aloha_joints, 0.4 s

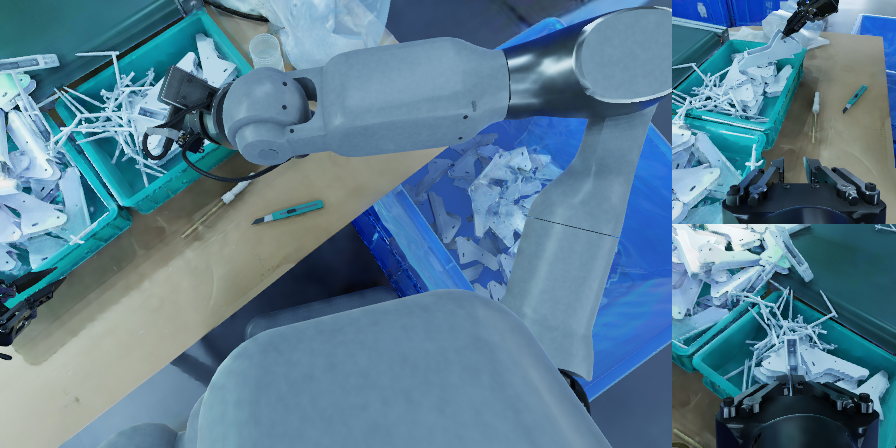R joints -129 -64 108 109 117 -38 28, 490 150 193, 46 53 -71, 85 -50 18, 2. L joints 27 50 34 -120 -84 -11 53, 290 361 181, 51 -57 -64, -75 -67 0, 21. Camera 109 -25 857, 23 -6 -97, -23 -97 0
[0.466, 0.869, 0.598, -2.101, -1.468, -0.200, 0.921, 0.24, -2.244, -1.112, 1.883, 1.910, 2.048, -0.669, 0.481, 0.03]

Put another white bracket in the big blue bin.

[0.466, 0.869, 0.598, -2.101, -1.468, -0.200, 0.921, 0.25, -1.783, -1.004, 1.501, 2.005, 1.512, -0.716, -0.073, 0.00]
